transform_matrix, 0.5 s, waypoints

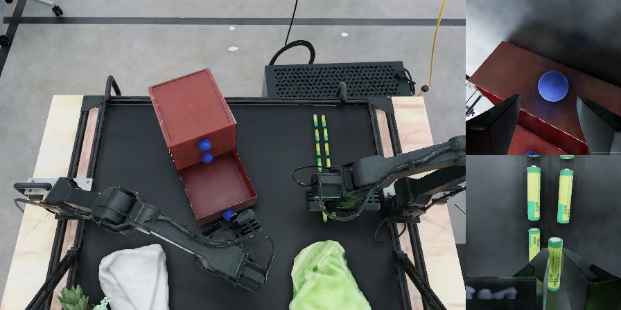R -6 -275 40, 0 6 -100, 1 -100 -6, 9. L -50 18 66, 72 -8 -69, -33 83 -45, 46. Camera -309 -5 1037, 42 1 -91, 1 -100 -1
right matrix: 1.000 0.006 -0.003 -0.006 0.006 -0.998 0.064 -0.275 -0.003 -0.064 -0.998 0.040; gripper: 0.009
left matrix: -0.612 -0.328 0.719 -0.050 -0.547 0.833 -0.085 0.018 -0.571 -0.445 -0.689 0.066; gripper: 0.046

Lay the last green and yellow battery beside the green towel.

right matrix: 1.000 0.007 -0.003 -0.007 0.007 -0.999 0.040 -0.279 -0.003 -0.040 -0.999 0.027; gripper: 0.000
left matrix: -0.598 -0.339 0.727 -0.050 -0.548 0.834 -0.062 0.019 -0.585 -0.436 -0.684 0.063
